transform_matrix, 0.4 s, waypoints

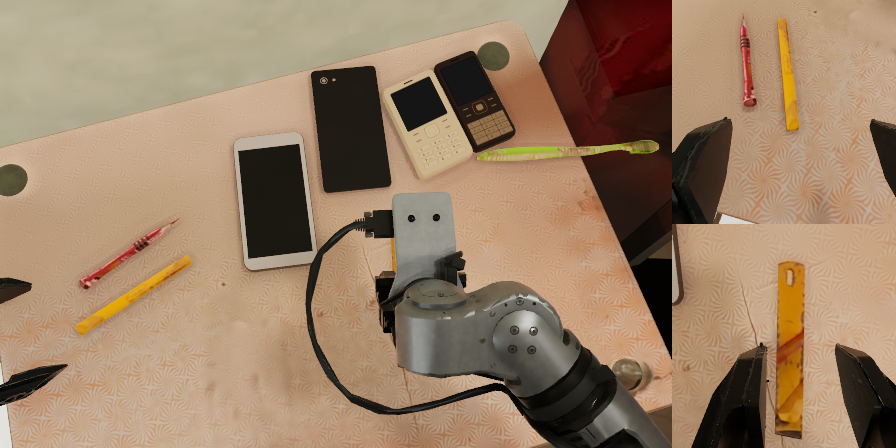R 261 -119 52, 45 -9 -89, -17 -99 1, 38. L 288 221 65, 22 -75 -62, -95 -30 2, 78. Camera 98 -10 735, 32 -7 -94, -22 -98 0
right matrix: 0.878 -0.172 0.447 0.261 -0.149 -0.985 -0.087 -0.119 0.455 0.010 -0.890 0.052; gripper: 0.038
left matrix: 0.200 -0.954 0.224 0.288 -0.583 -0.300 -0.755 0.221 0.787 0.020 -0.616 0.065; gripper: 0.078

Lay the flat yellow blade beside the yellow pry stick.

right matrix: 0.878 -0.158 0.452 0.261 -0.138 -0.987 -0.077 -0.114 0.459 0.005 -0.888 0.053
left matrix: 0.179 -0.960 0.215 0.280 -0.567 -0.279 -0.775 0.239 0.804 0.017 -0.594 0.072; gripper: 0.080
